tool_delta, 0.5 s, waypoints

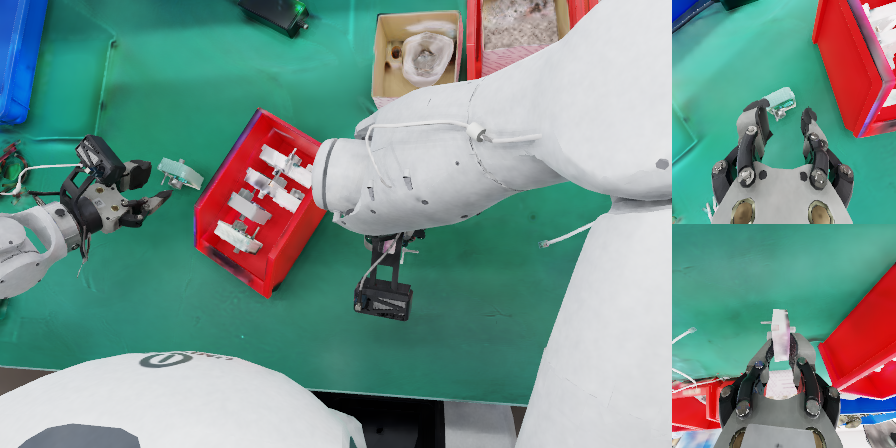R -94 752 153, -3 100 -5, -98 -2 18, 21. L -484 762 261, 52 64 57, 67 11 -73, 42. Camera 850, -22 95 22, 97 23 0

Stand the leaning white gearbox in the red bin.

R510575429500494439479 L523480490464482543499
